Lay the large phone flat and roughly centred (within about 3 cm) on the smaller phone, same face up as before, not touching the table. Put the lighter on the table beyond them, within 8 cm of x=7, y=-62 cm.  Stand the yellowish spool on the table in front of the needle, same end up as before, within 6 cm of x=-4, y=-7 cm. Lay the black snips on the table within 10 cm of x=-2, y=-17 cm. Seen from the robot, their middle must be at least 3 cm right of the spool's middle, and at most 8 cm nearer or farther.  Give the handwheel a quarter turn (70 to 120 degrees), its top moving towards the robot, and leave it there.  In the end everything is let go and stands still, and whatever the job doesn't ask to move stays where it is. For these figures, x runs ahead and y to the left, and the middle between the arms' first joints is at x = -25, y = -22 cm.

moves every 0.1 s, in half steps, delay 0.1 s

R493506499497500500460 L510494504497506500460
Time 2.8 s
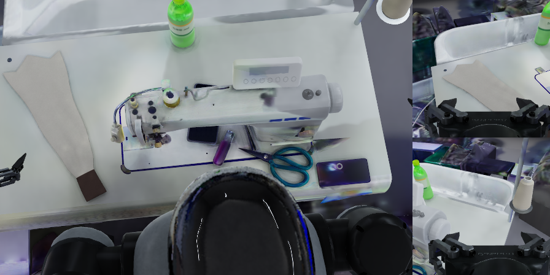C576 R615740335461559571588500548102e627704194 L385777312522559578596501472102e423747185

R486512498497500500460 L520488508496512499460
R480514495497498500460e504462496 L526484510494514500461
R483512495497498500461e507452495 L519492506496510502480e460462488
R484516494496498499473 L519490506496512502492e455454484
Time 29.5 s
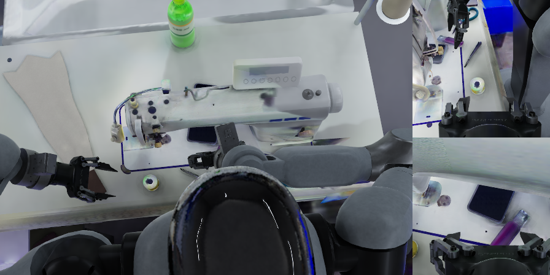C576 R503806316480592535595510529100e609747297 L448790290566575497496500400058e372701212

R494506503501516499500
R494508503501516499500e462440595
R496506510504514498500
R497506506504512498500
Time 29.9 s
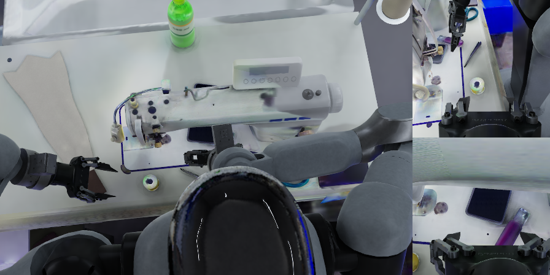C576 R502807317485591538598510516100e602740309 L448790290566575497496500400058e372701212

R500504500501506499500e472464545
Re488480522
hold
hold
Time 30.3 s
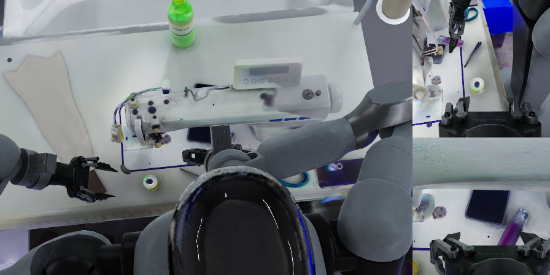C576 R501808317486591539599509513100e598735316 L448790290566575497496500400058e372701212

hold
R499500510504502498500
R497498524510502498500
R495496533513502498500
R498498523508502500500
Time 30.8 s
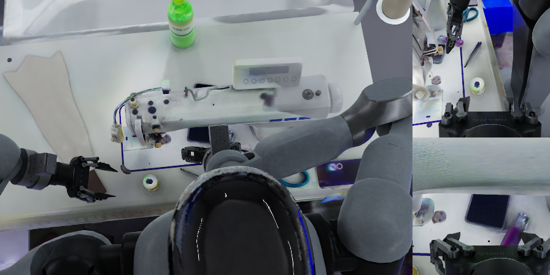C576 R501808320487590543599508512100e596734318 L448790290566575497496500400058e372701212

R498500523508500500500
R497504527510502498500e476478524
R494504530511504497500e466470531
R493502531511502497500
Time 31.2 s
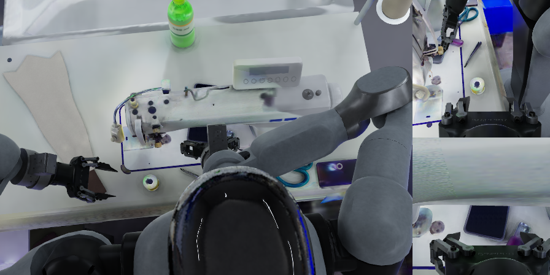C576 R500808325489587549599507511100e592730322 L448790290566575497496500400058e372701212

R496504531511502497500
R497502524507502498500
R497504524507500498500
R498508526507502498500
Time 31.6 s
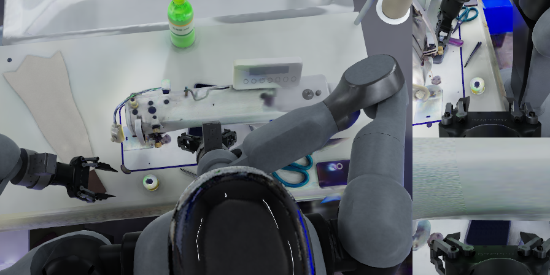C576 R499809330491584554599504510100e587726327 L448790290566575497496500400058e372701212

R498510526507502498500e478482515
R498510523507502498500e478480515
R499506518506500497500
R500510508
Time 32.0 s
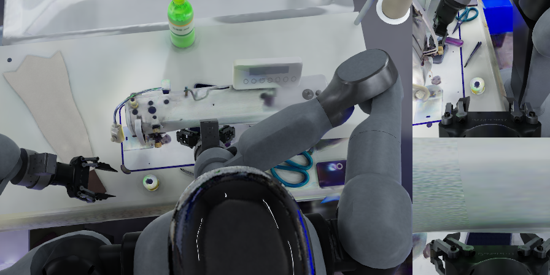C576 R499811334492581558600503509100e584724328 L448790290566575497496500400058e372701212

R502514504
R501516501
R500516500
R500514500
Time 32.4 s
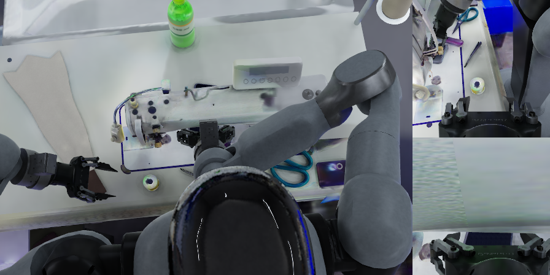C576 R499814335493581558600502509100e583725328 L448790290566575497496500400058e372701212

R500512500
R500506500e494494503
R500502500501500501460e496492504
R500500503500500500460
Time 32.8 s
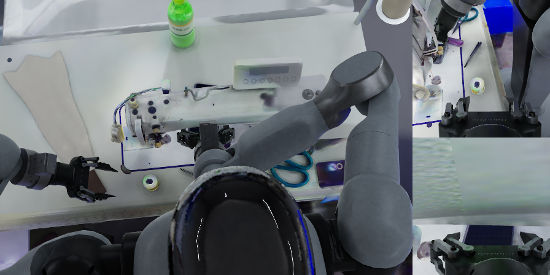C576 R499815335493581558600502509097e582725328 L448790290566575497496500400058e372701212

R500500500500500500460
R500500500500500500460
R500500500500500500460
R500492500
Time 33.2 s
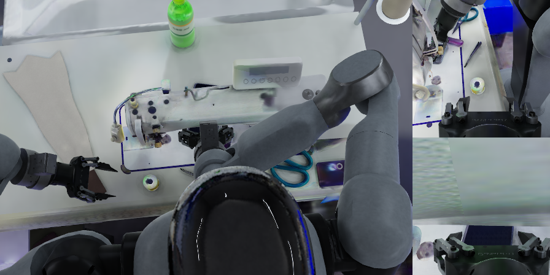C576 R499815335493581558600502509094e582725329 L448790290566575497496500400058e372701212

R500486500
R499476501
R497468503
R497476503
R497488500
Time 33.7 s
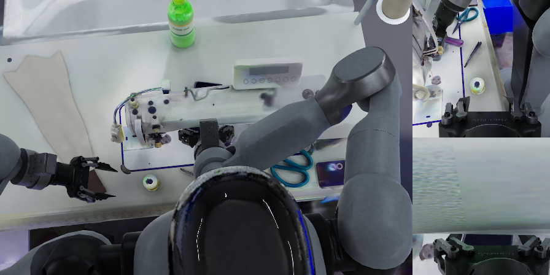C576 R499811335493581558600502509094e582723329 L448790290566575497496500400058e372701212

R500496500
R500496500
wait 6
R501494490499496504490
R502488480496492507490
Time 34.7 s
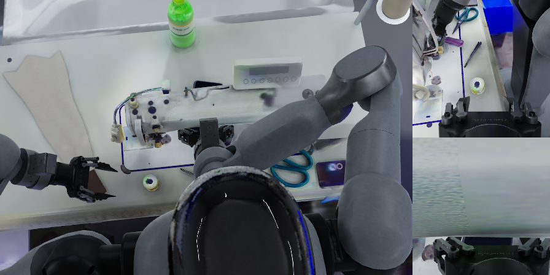C576 R499810335492581558600503509094e583722329 L448790290567575497496500400058e372701212

R503486473495490509490
R502488477495492506490
R505490477493492507490
R503488476492490509490e533472500
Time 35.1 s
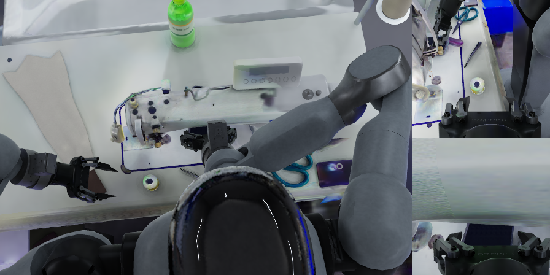C576 R499807331484582554598509515094e590720329 L448790290567575497496500400058e372701212

R509488473493490507490e534470498
R506486473495488509490
R506492476493490507490
R509492478495490506490
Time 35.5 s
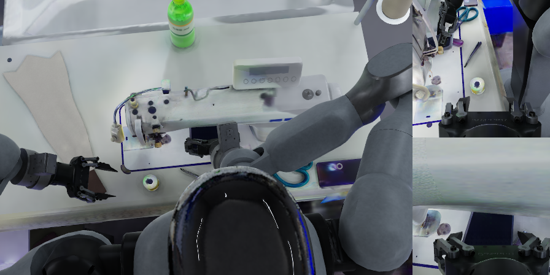C576 R500805325475584549596516522093e597715327 L448790290567575497496500400058e372701212

R509492476493488507490
R511490473490486508490
R511490473492486506490
R508494483496492504490
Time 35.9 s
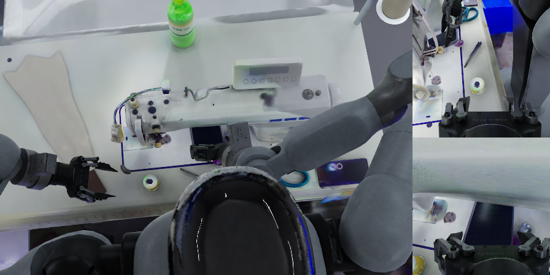C576 R501803320467585541593522530093e606711324 L448790290567575497496500400058e372701212

R510496483496492504490
R515494478495488506490
R519494476495488506490
R519494476495488506490
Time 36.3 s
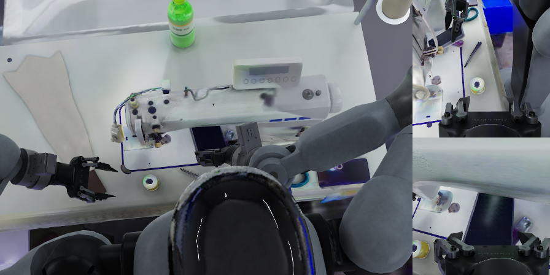C576 R503802316460585535589527536093e613707320 L448790290567575497496500400058e372701212

R517494478496488504490
R520494481499490504490
R522496482502492504490
R526498480500492503490
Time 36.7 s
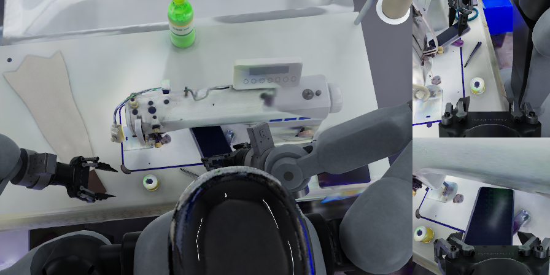C576 R508801312454584530585531543093e623702314 L448790290567575497496500400058e372701212

R524498479500492503490e543490458
R525496482502492504490e543490455
R523498478499492504490
R524498479500492503490
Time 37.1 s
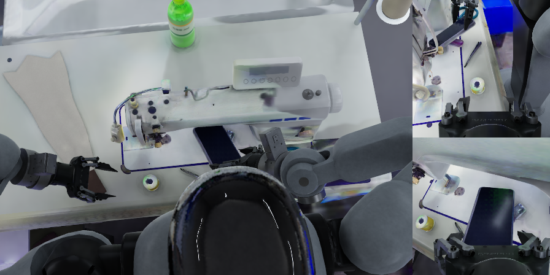C576 R512800308450582528581532548093e629700307 L448790290567575497496500400058e372701212

R518498486
R519500485500496503490
R521498486503492503490
R529502486503494500490
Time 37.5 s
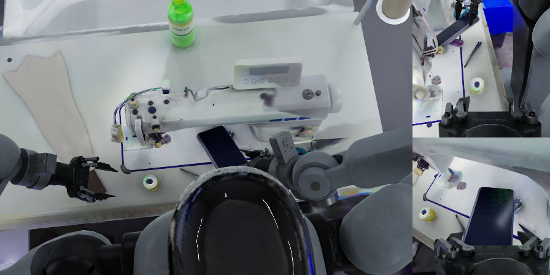C576 R516800306448581527578533553093e635697300 L448790290567575497496500400058e372701212

R526500483503494503490
R526500483503492503490e534490442
R529500483501494501490
R528500485503494503490
